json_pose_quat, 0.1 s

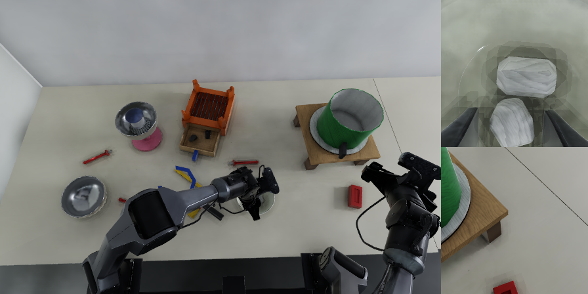R 207 -454 226, 60 -45 -66, -60 -80 0, 100. L 219 -98 30, 8 -16 -98, -97 -25 -4, 41. Camera -1 -2 857, 44 0 -90, -2 -100 -1
{"right": {"position": [0.207, -0.454, 0.226], "rotation": [0.131, 0.865, -0.289, 0.388], "gripper": 0.100}, "left": {"position": [0.219, -0.098, 0.030], "rotation": [0.038, 0.786, -0.612, 0.082], "gripper": 0.041}}

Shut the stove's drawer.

{"right": {"rotation": [0.131, 0.865, -0.289, 0.389]}, "left": {"position": [0.225, -0.089, 0.071], "rotation": [0.036, 0.798, -0.596, 0.083]}}
